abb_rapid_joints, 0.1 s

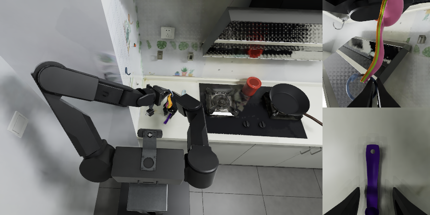R joints -65 3 108 -33 47 47 -67, 482 -80 23, -40 20 -89, 44 90 1, 45. L joints -33 -162 53 129 -14 -10 -20, 337 -60 531, 51 -77 -39, 70 63 -34, 6. Camera -185 -45 1271, 51 1 -86, 5 -100 1
T_ROB_R: MoveAbsJ [-65.3,3.4,108.1,-32.5,46.7,47.0,-67.1], vmax, fine, tool0;
T_ROB_R: g_MoveTo 44.9;
T_ROB_L: MoveAbsJ [-33.4,-162.0,53.2,128.8,-13.8,-10.2,-20.0], vmax, fine, tool0;
T_ROB_L: g_MoveTo 5.5;

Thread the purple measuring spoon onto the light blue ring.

T_ROB_R: MoveAbsJ [-64.3,2.6,108.5,-30.5,47.0,46.0,-68.0], vmax, fine, tool0;
T_ROB_R: g_MoveTo 46.0;
T_ROB_L: g_MoveTo 0.0;
